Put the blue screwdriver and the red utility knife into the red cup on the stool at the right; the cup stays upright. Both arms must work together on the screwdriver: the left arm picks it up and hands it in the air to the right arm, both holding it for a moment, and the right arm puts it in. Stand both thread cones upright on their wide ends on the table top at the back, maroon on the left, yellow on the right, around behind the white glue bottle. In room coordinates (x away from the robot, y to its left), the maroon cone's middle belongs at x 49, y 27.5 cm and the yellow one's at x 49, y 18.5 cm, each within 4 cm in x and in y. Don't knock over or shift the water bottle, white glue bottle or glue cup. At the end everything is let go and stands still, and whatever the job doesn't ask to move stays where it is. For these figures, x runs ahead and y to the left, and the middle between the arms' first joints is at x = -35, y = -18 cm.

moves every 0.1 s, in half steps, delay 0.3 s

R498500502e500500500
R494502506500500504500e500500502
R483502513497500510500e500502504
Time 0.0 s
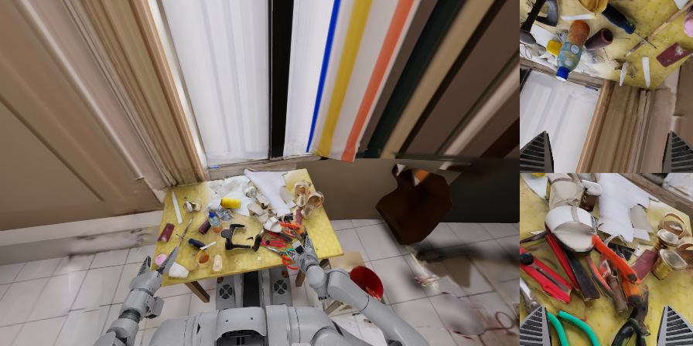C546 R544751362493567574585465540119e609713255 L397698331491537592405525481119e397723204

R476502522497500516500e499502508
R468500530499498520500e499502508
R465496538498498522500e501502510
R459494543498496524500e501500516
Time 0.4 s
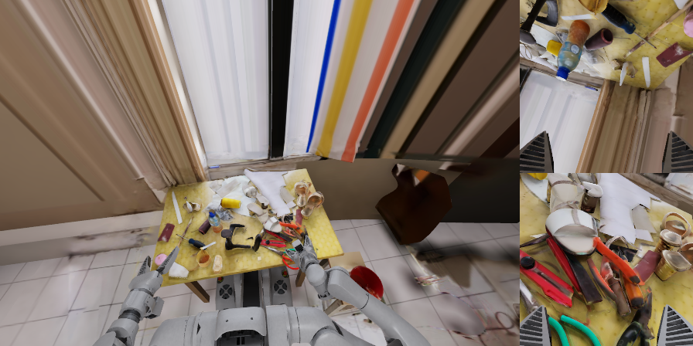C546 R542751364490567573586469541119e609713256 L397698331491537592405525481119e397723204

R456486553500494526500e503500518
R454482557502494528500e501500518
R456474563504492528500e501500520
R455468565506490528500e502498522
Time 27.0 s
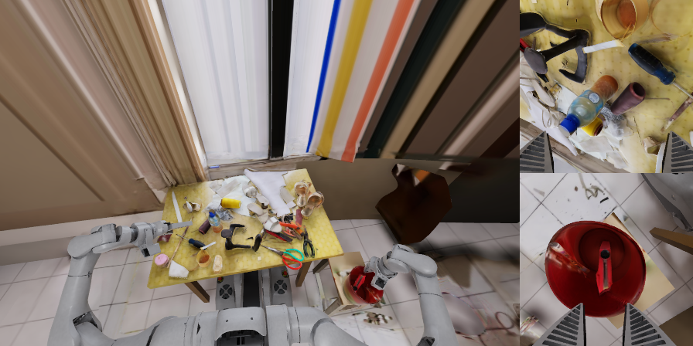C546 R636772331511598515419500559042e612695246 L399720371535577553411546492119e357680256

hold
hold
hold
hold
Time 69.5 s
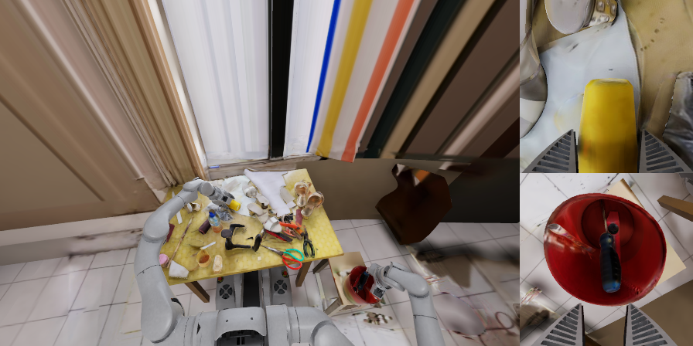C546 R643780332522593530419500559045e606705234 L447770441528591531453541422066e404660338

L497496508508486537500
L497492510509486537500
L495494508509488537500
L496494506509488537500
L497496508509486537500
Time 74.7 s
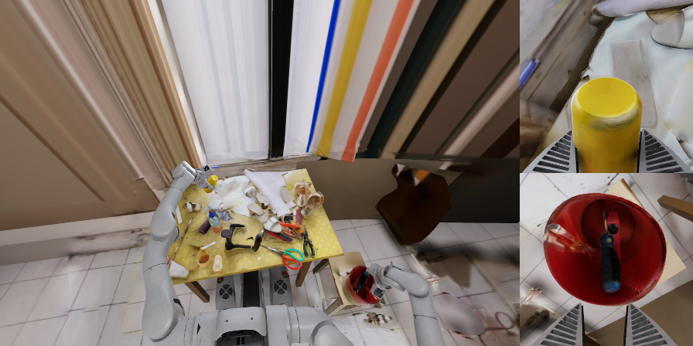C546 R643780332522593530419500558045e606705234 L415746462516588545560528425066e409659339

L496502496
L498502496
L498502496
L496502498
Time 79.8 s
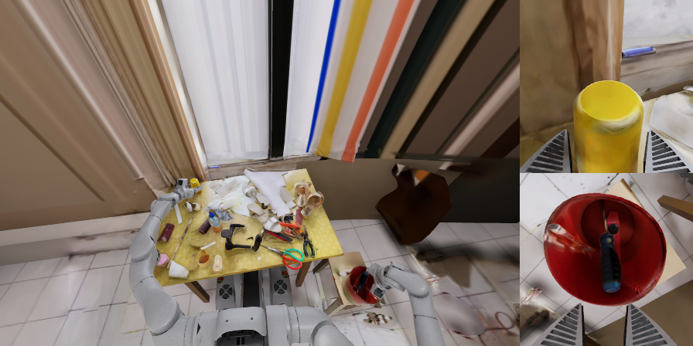C546 R643780332522593530419500558045e606705234 L383763476517558580598501479080e383681328

L494468494
L496468496
L498478496
L498478496
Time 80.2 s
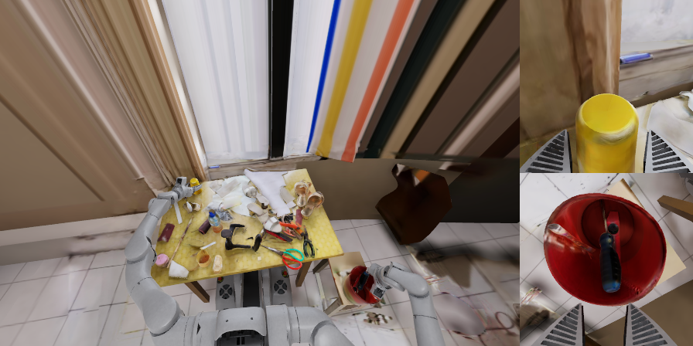C546 R643780332522593530419500558045e606705234 L383758475517558580598502478080e381679326

L498474494
L498468496
L498468496
L498468494
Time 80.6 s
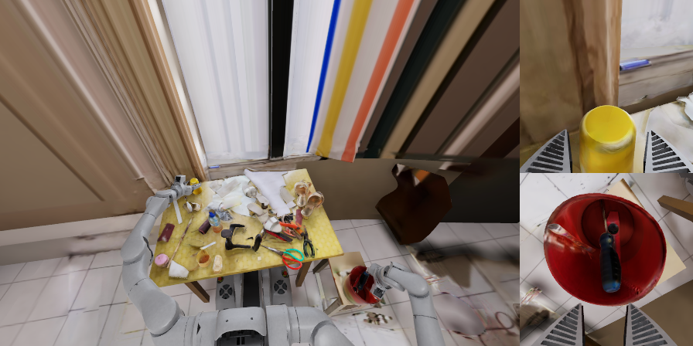C546 R643780332522593530419500558045e606705234 L383754474517558580598502478080e379676325

L498468494
L496478496
L498478496
L498474494
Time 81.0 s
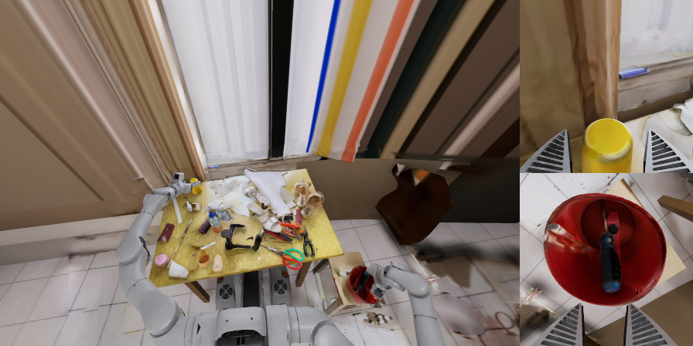C546 R643780332522593530419500558045e606705234 L383748473517558580598502478080e377673323

L498468494
L498468494
L498468494
L498468494
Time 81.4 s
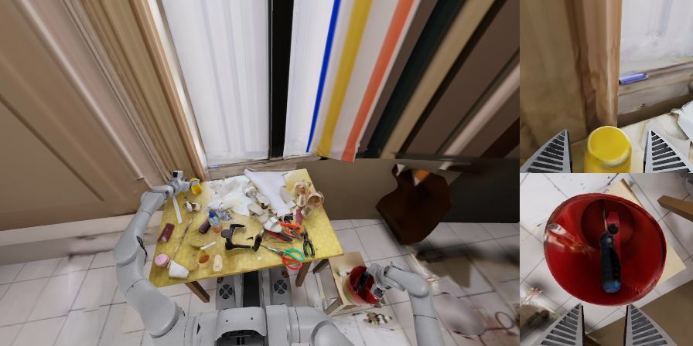C546 R643780332522593530419500558045e606705234 L383743473517558580598502478080e376671322

L498478496
L498490498
hold
hold
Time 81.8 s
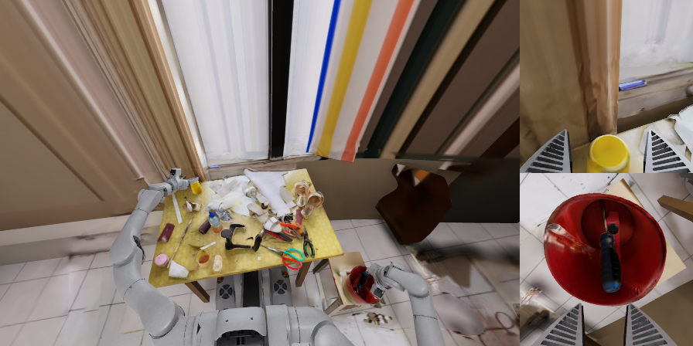C546 R643780332522593530419500558045e606705234 L382737472517558580598502478080e375669320

hold
hold
hold
hold
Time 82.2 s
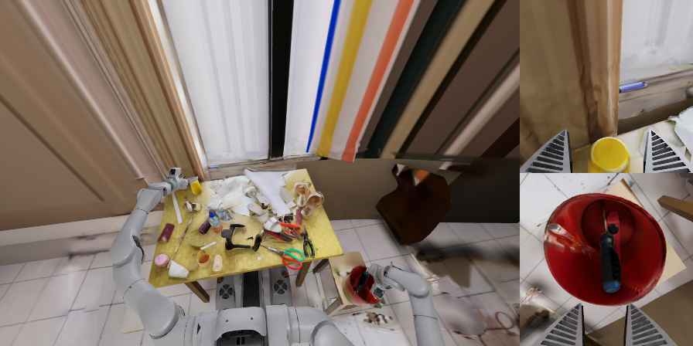C546 R643780332522593530419500558045e606705234 L382736472516558580598502479080e375668320

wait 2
L505500492498502500500e498496498
L516500471492506499500e491488487
L530500442486510501500e482478475
L542502413480512503500e473468460
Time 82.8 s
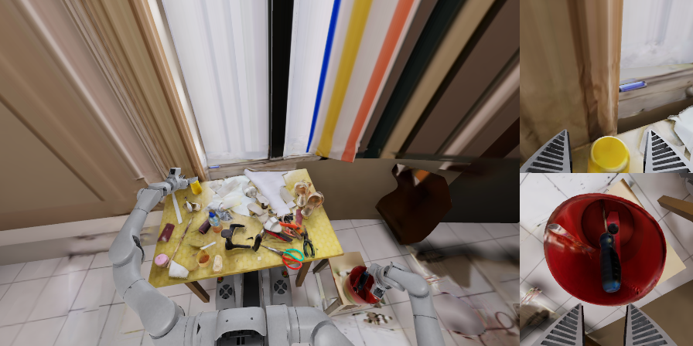C546 R643780332522593530419500558045e606705234 L382736471516559579598502479080e375667320

L544506383476516502500e470464448
L546510355472518504500e466464438
L546514333468518506500e465466431
L543520317467518508500e469472428
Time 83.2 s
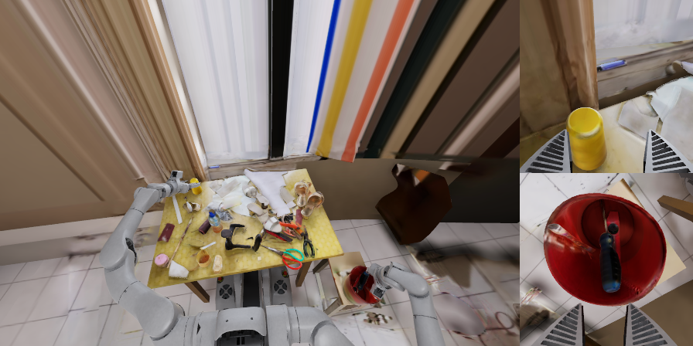C546 R643780332522593530419500558045e606705234 L389739457522568570596499471080e371663314

L535522312469518508500e471480428
L528518324471518508500e475486432
L521516345476516506500e482492445
L516512379482512505500e487496457
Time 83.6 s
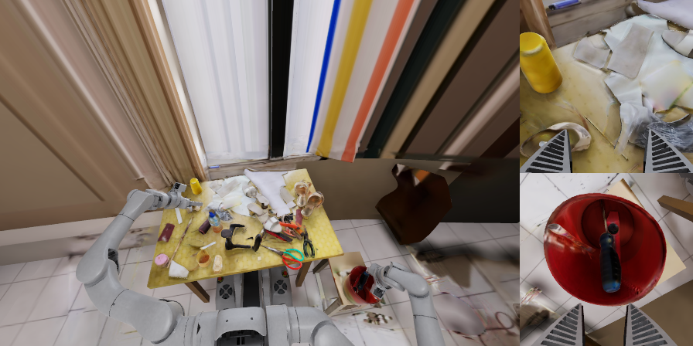C546 R643780332522593530419500558045e606705234 L399744426526582551592495461080e365658302

L511504427490508503500e492500473
L502500472e497500490
L500500494
hold
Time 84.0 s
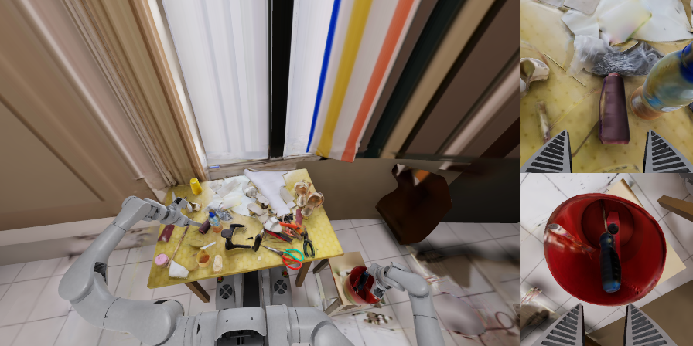C546 R643780332522593530419500558045e606705234 L404748393527591532587491452080e361656291

hold
hold
L504514502494500504485
L508524505488500505485
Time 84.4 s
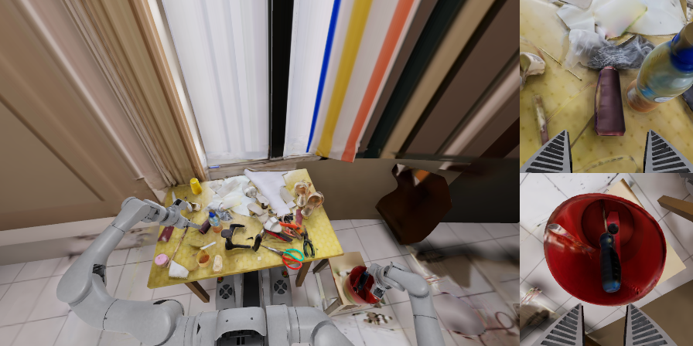C546 R643780332522593530419500558045e606705234 L404748390527592530587491451080e361656290

L508522505490500505494
L508524503490500505500
L508530503488500505500e529470546
L506526502490500505500e529466540
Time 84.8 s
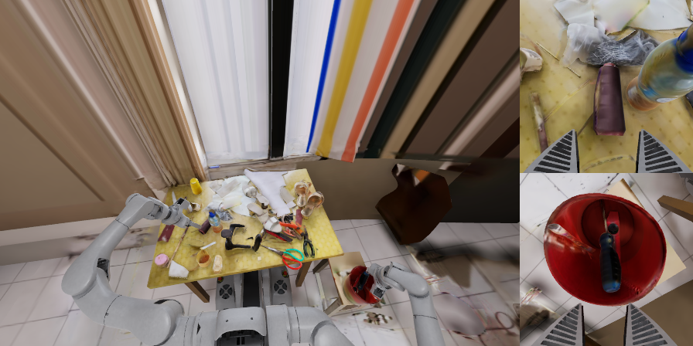C546 R643780332522593530419500558045e606705234 L405750391525593526587491451064e363654295

L514494531
L514510525502500500500
L509514515
L507520511
